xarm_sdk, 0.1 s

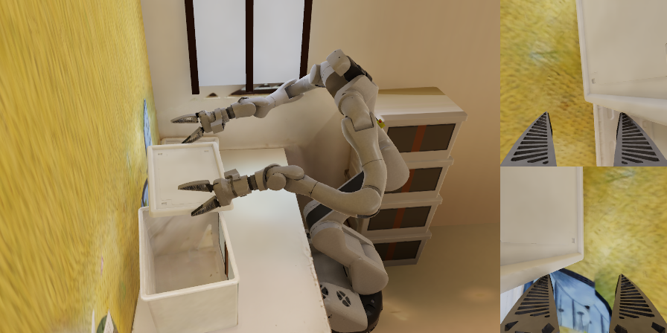R 675 -181 380, 95 15 -26, 26 5 96, 118. L 627 294 363, 96 -4 -29, -29 2 -96, 119. Camera 524 1571 1377, -8 -82 -56, -99 10 0
right.set_servo_cartesian([675.2, -181.2, 379.7, 105.3, 0.3, 99.3])
right.set_gripper_position(838)
left.set_servo_cartesian([627.0, 294.1, 362.7, -106.7, 0.3, -92.4])
left.set_gripper_position(841)

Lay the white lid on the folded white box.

right.set_servo_cartesian([664.6, -200.2, 369.8, 105.9, 0.2, 100.3])
right.set_gripper_position(840)
left.set_servo_cartesian([629.9, 250.4, 367.6, -106.1, -0.1, -93.9])
left.set_gripper_position(835)
